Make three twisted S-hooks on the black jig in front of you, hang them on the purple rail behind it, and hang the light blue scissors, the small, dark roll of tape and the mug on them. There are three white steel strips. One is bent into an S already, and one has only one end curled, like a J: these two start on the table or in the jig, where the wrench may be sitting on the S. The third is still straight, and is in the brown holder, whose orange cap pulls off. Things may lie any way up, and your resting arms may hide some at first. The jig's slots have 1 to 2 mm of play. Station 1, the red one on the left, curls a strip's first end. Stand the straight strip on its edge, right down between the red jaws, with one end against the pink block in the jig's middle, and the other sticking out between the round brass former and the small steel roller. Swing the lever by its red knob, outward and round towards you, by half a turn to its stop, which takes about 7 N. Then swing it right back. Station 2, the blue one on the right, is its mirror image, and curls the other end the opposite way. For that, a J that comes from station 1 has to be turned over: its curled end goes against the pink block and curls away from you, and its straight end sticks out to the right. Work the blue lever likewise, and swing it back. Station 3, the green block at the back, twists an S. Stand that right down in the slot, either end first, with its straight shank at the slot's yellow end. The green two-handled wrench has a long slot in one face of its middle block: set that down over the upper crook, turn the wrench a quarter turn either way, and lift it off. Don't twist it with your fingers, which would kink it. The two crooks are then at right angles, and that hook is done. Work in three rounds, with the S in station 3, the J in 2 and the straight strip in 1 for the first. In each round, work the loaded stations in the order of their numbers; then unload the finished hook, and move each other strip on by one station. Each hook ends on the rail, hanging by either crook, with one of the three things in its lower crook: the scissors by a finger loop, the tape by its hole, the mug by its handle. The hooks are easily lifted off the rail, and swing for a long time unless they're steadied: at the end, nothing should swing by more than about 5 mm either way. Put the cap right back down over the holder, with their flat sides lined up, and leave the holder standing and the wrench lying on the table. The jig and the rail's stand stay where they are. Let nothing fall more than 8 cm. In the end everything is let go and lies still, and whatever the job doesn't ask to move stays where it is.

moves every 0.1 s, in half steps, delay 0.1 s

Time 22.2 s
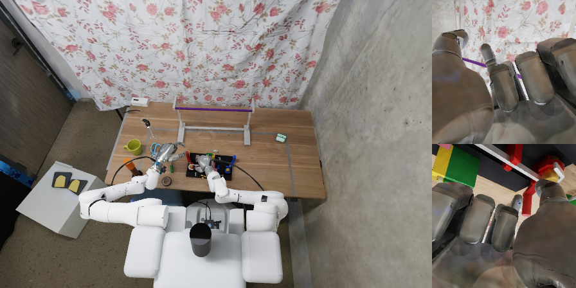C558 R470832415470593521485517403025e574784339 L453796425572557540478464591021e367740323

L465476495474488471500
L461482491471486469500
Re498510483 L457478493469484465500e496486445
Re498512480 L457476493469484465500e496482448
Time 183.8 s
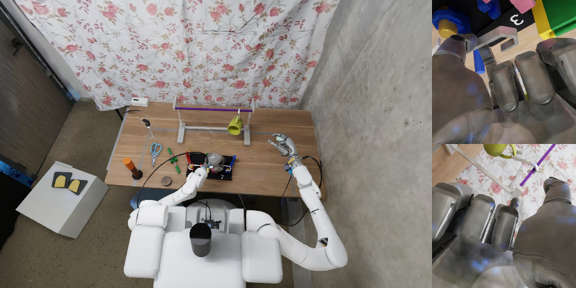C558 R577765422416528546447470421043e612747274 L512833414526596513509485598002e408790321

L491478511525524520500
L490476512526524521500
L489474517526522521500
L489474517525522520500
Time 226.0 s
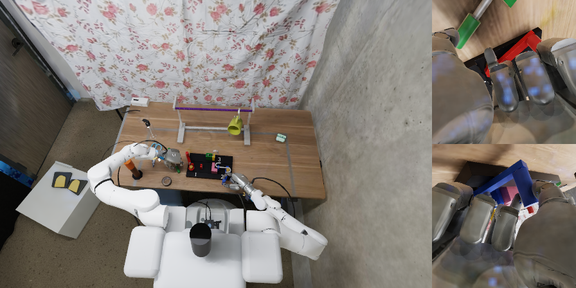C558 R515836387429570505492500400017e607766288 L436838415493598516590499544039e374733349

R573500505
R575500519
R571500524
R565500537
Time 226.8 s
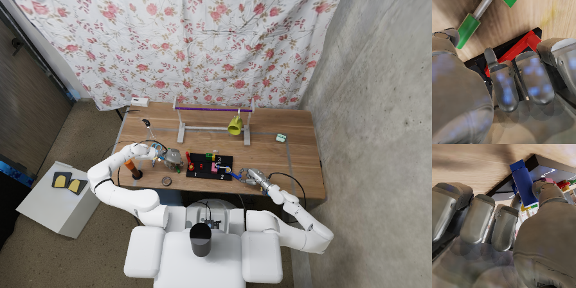C558 R540836396429570506491499400017e611761294 L436838415493598516590499544039e374733349

R521500566
R506500566
R496500572
R490498569
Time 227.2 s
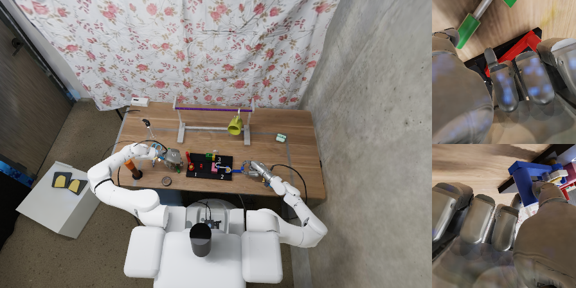C558 R543836410429570506491500400017e608766301 L436838415493598516590499544039e374733349

R477498561
R470500553
R469500545
R474500536
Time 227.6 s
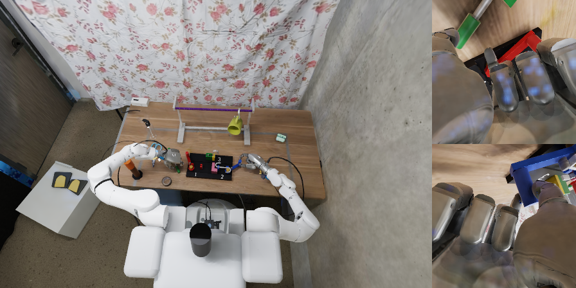C558 R539836422429571506491500400017e603772309 L436838415493598516590499544039e374733349

R484500520
R484500513
R483500512
R483500512
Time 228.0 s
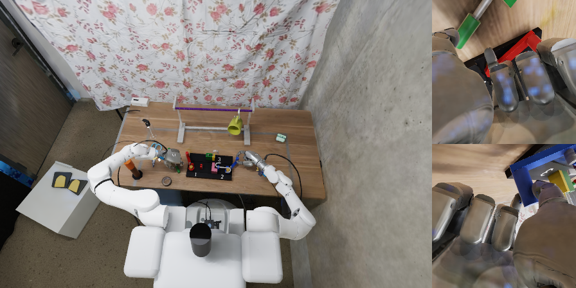C558 R536836426429570506491500400017e601774313 L436838415493598516590499544039e374733349

R485500509
R485500509
R485500509
R485500509
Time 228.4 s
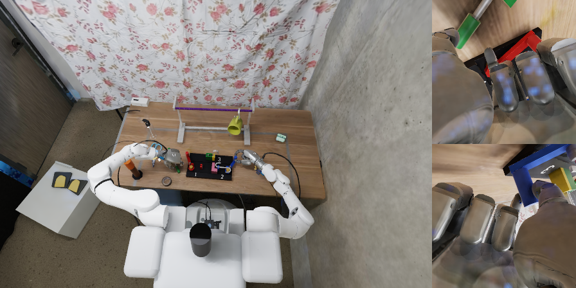C558 R533836428429570506491500400017e600776314 L436838415493598516590499544039e374733349

R489500507
R495500503
hold
hold
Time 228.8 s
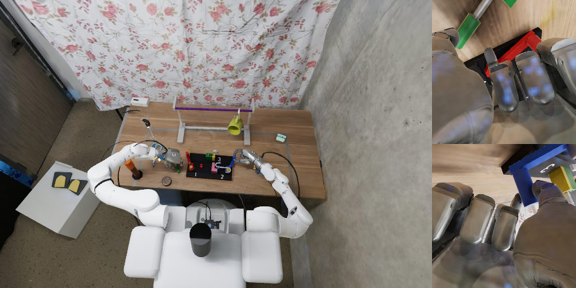C558 R532836429429571506491500400017e599776315 L436838415493598516590499544039e374733349

hold
L499514502
L497528503
L497536503
L499532502
L500526500
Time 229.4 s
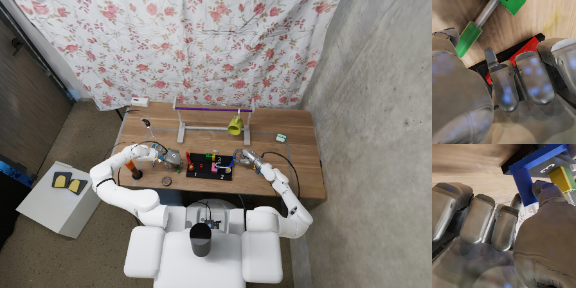C558 R532836429429571506491500400017e599776315 L435843416493598517590499544039e376735350

L501516498
L500512500
L500514503
L500516503
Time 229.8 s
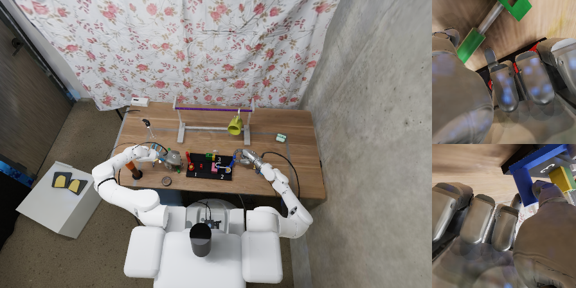C558 R532836429429571506491500400017e599776315 L435846417493598516590499544039e377737351

L500518500
L500516500
L501510498499500502460
L503504500499500502460
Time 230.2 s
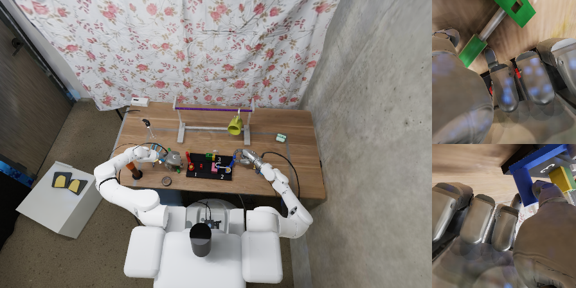C558 R532836429429571506491500400017e599776315 L435848417492598516590500544027e378738352

L503502500500500500489
L503500500500502500489
L503500500500500500489
hold
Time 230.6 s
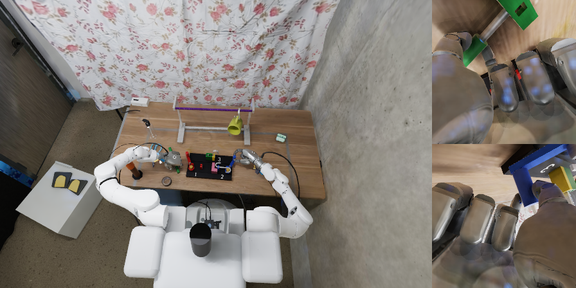C558 R532836429429571506491500400017e599776315 L435849417492598516590500544014e378738353

hold
hold
hold
R497500500500500500531
R497500500500500500531
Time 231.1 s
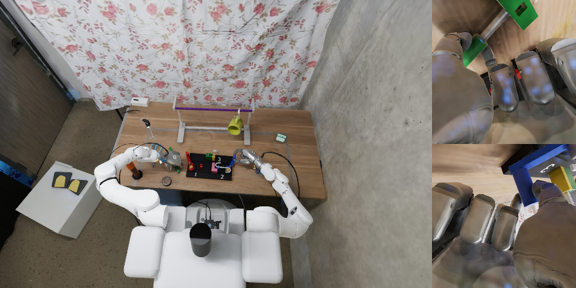C558 R532836429429571506491500400019e599776315 L435849417492598516590500544014e378738353

R497500500500500500521
hold
hold
hold
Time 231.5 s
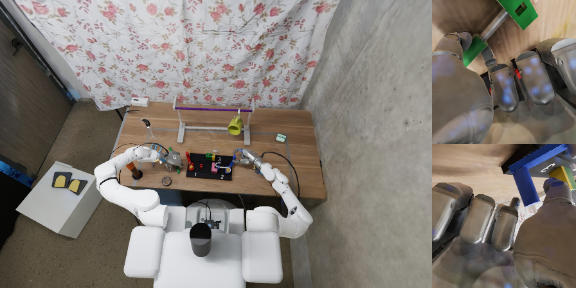C558 R531836429429571506491500400042e599776315 L435849417492598516590500544014e378738353

hold
R518482499
R537464496
R552450496502506504500 L500488500
R552448493501512511500 L500474500
R532470492501510508500 L499476504
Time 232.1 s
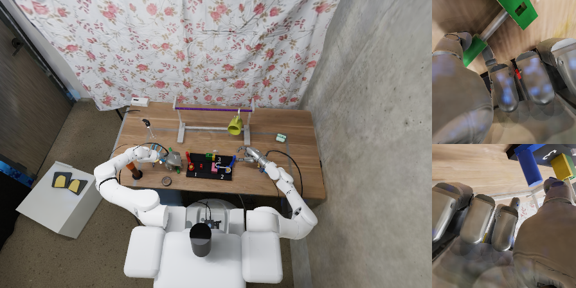C558 R538828429428568509489500401042e603772312 L435848416492598515590501544014e377737352

R534464489500514513500 L505450509
R546440488498522522500 L512422507
R563424486498526524500 L537400512
R561418482498526524500 L556394514
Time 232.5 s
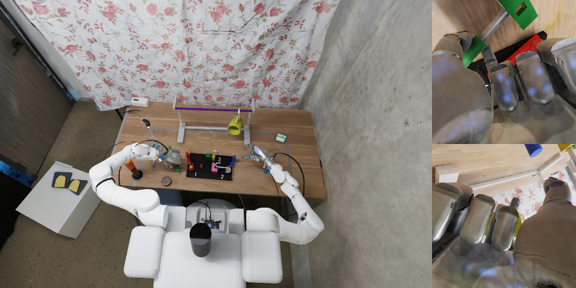C558 R547817429421559519476498403042e607767305 L437838415491599514589502545014e375733350

R559414481497524523500 L574400511
R556412478496520520500 L581408511
R555410480495518519500 L589418510504512498490
R555410483495518519500 L595424510504518498490
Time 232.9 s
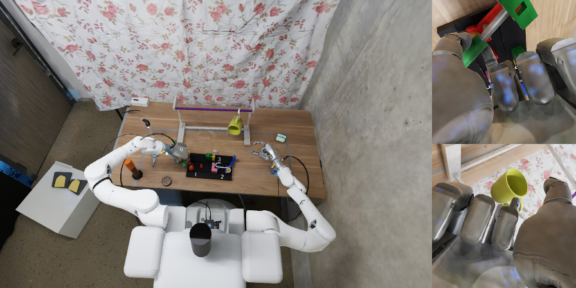C558 R559798426416545532461491409042e612757294 L451821416492599514590501544014e374728350

R547422484496516515500 L588438509503518497490
R540432486496512512500 L576448507503518497490
R536436488496510512500 L568458508501516498490
R522460492499506507500e494500469 L542470508503510500490
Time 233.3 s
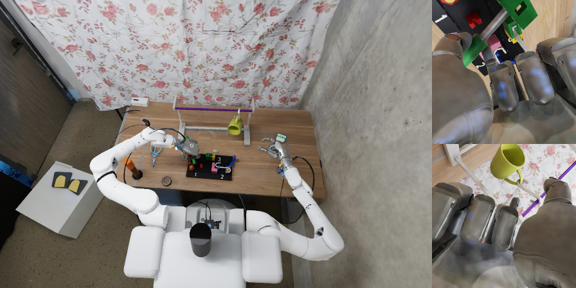C558 R568783424415536539453483414042e614750284 L467811416495599515594500533014e379726358

R521460494497506507500e493500471 L544474510503510500490e523504526
R528450491494510511500 L556474507501514498490e532506536
R532430492496512512500 L577468503501516496490
R518458494497506507500 L547480502501510498490
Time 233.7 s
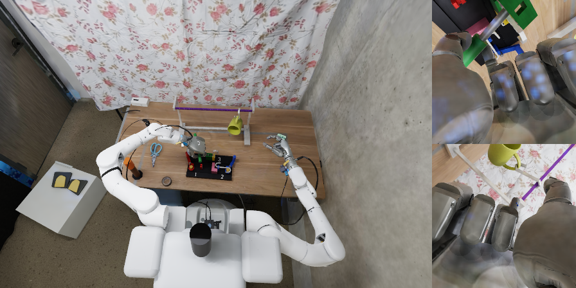C558 R573773423416532544449477418042e613749278 L477806417497599516597499525014e385726365

R511472496496502505500 L546484506501512498490
R512478494494504508500 L561488508501518498490
R515472494494506508500 L579484507500522497490
R508482496496504505500 L550486505500512497490
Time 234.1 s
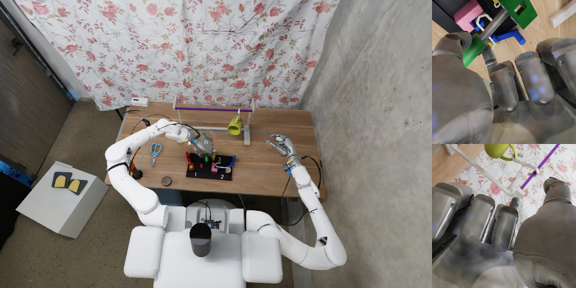C558 R576767422416529546447471420042e612748275 L488804416500599515599498515014e393726372

R503492497 L538504507501514498490
L535518508501518498490
L543520501500518497490
L536518500498514496490
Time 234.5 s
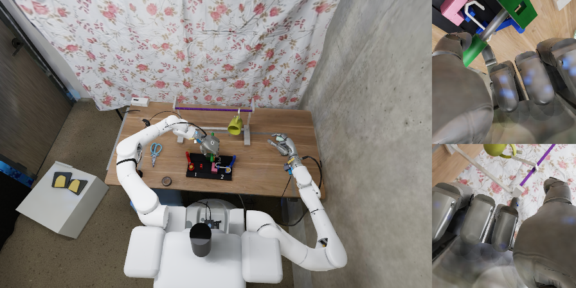C558 R577765422416528546446470421042e612747274 L495806417502599516600497503014e402727378

L522508502500508497490
L510510503
L504512501
L503516500
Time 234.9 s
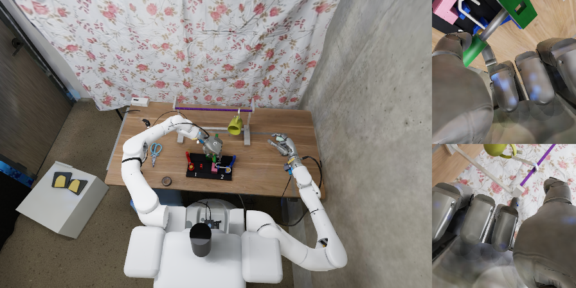C558 R577765422416528546446469421042e612747274 L499809417504599515600496498014e407729380

L504514501
L504514501
L504514501498502499490
L503514500
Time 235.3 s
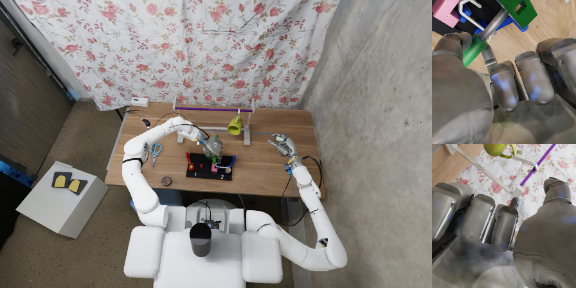C558 R577765422416528546446469421042e612747274 L499812417504599515600496498014e408731380

L503508500
hold
hold
hold
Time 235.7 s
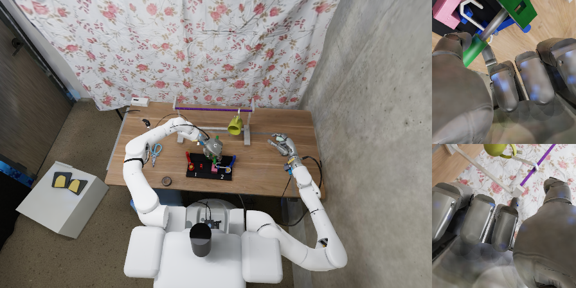C558 R577765422416528546446469421042e612747274 L499814417505599515600496497014e409732380

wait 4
L502502501506500499490
L500506503510500500490
L498514499507500501490
L498518499
L498520499
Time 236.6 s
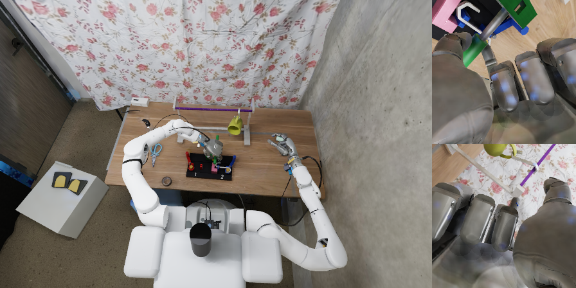C558 R577765422416528546446469421042e612747274 L500815418505598519600496497014e407732380

L500518497
L500516497
L500514497
L498516499
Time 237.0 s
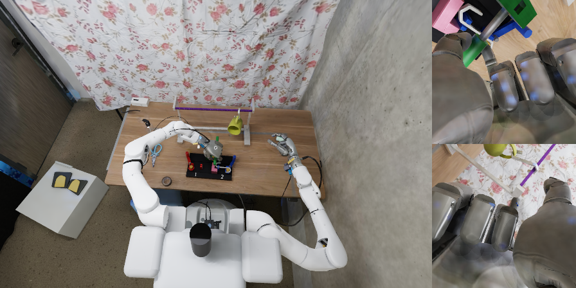C558 R577765422416528546446469421042e612747274 L499818418505598520600496497014e408734379

L500516497
L500510497
L500504497
hold
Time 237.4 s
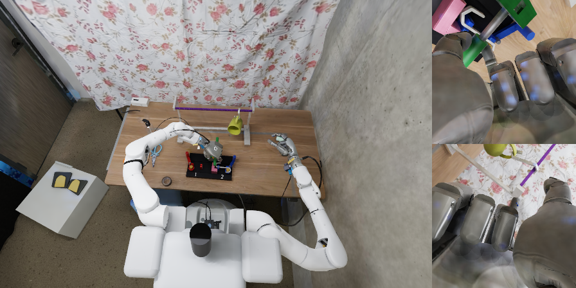C558 R577765422416528546446469421042e612747274 L499820418505598519600496497014e408735379

hold
L504500501500492500490
L510500503500482500490
L516500503500474500490
L517500504500468500490
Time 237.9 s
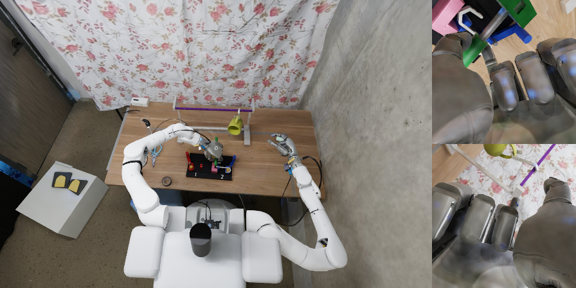C558 R577765422416528546446469421042e612747274 L501820418503598519600496506014e406736378

L518500507501466498490
L518500507501466498490
L517500508500466500490
L517500508500466500490
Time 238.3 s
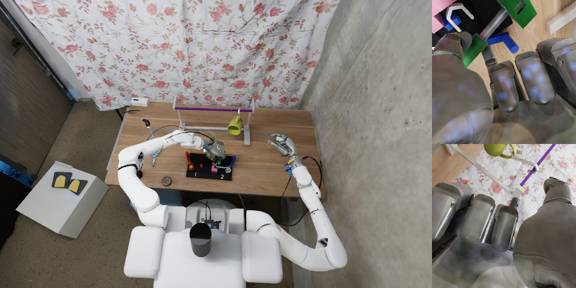C558 R577765421416528546446469421042e612747274 L504820420498598520595496530014e399739373

L515500510501464498490
L514500511501464498490
L513500513500466500490
L513500513500466500490
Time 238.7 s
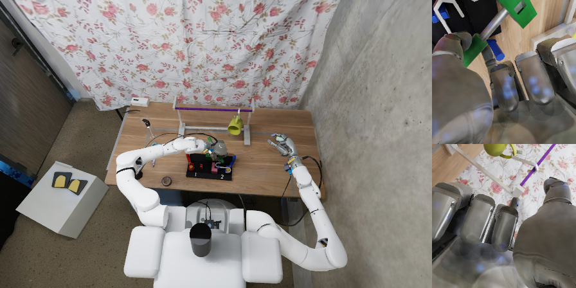C558 R577765421416528546446469421042e612747274 L508820422493598519585496553014e397743370

L513500516500464500490
L513500516500464500490
L510500516500466500490e516538493
L509500518501466498490e521538494
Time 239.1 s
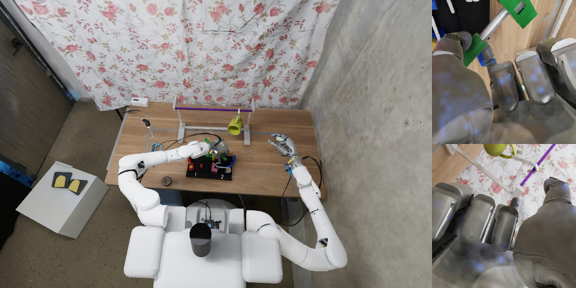C558 R577765421416528546446469421042e612747274 L510820425488598516569496572014e399748369

L509500518500464497490
L508500519500464500490
L505500519500464500490
L505500519500466500490
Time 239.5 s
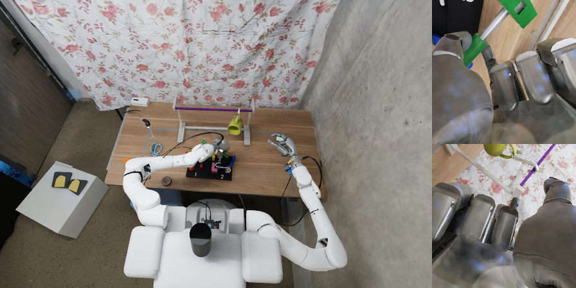C558 R577765421416528546446469421042e612747274 L512820429485598513549496587014e404755369

L503500518500466500490
L502500520500464500490
L501502521500464500490
L501502521500466500490
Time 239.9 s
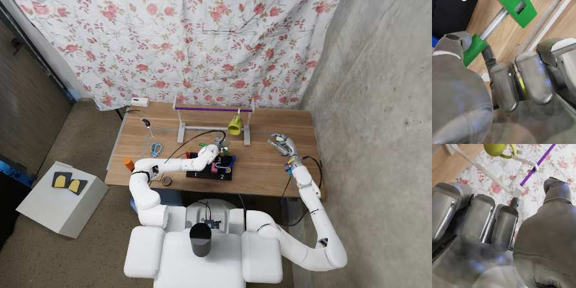C558 R577765421416528546446469421042e612747274 L512820433482598509525495597014e414759371

L499502520500468500490
L499502517500470500490
L497502513500478500490
L498502512500482500490
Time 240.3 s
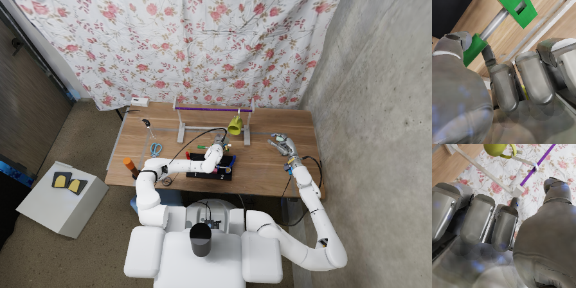C558 R577765421416528546446469421042e612747274 L512820436481598505504495600014e424761373

L497500513499480502490e537512496
L498500506499494502490e512516492
L500502497498508499490
L497500497501508498490
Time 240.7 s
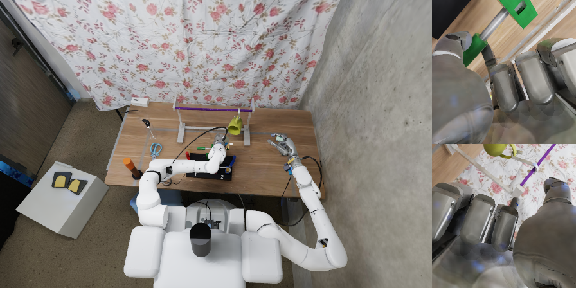C558 R577765421416528546446469421042e612747274 L512820438480598504497496600014e428763372

hold
hold
hold
hold
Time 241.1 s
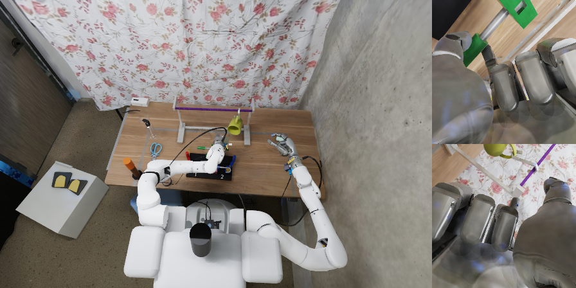C558 R577765421416528546446469421042e612747274 L512821437481598504499495600014e426763372

L500484500
L500470500
L499446502500504500490
L496430505500508500490
L479436504503522500490
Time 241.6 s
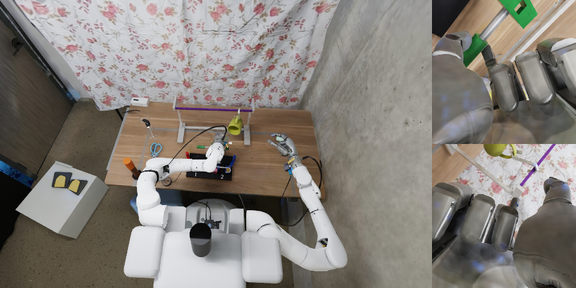C558 R577765421416528546446469421042e612747274 L511815436481598503501497600014e423760373

L464450500503534500490
L437472493502534501490
L425480491502534501490
L442492492500520500490
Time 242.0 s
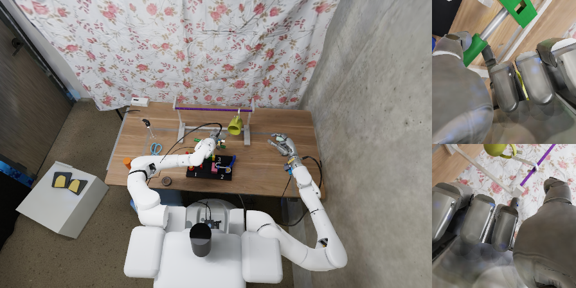C558 R577765421416528546446469421042e612747274 L504807435482598509525496597014e407754371

L443498495500516500490
L439506484500524500490
L425508488502524501490
L422512488502520501490
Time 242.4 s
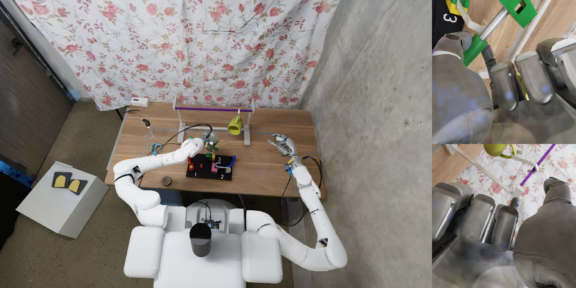C558 R577765421416528546446469421042e612747274 L493807432484598511541496591014e391749363

L420514487499520502490
L419518486499522502490
L444512496502512501490
L444514496500510503490
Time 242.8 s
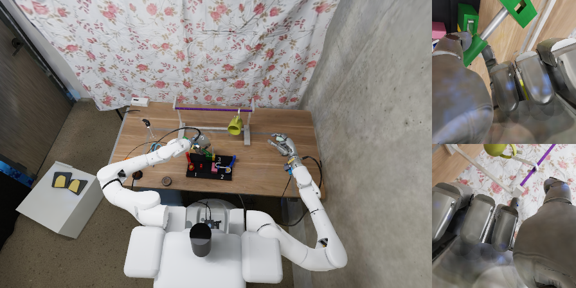C558 R577765421416528546446469421042e612747274 L480809429486598514555496584014e379742353

L442520486500518500490
L422526488499520502490
L443518495499510502490
L447520496499510502490
